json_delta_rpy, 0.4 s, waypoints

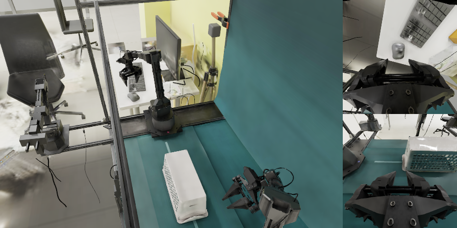R 108 -147 91, -90 0 -44, 0 100 0, 33. L -121 858 93, -2 -1 -100, 93 36 -2, 71. Camera -261 -604 1009, 22 74 -64, 96 -28 0

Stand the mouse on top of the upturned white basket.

{"right": {"position": {"x": -0.2, "y": 0.0, "z": -0.1}}, "left": {"position": {"x": 3.1, "y": -16.0, "z": -103.2}, "rotation": {"roll": -0.3, "pitch": -0.3, "yaw": -0.6}, "grip": 1.00}}
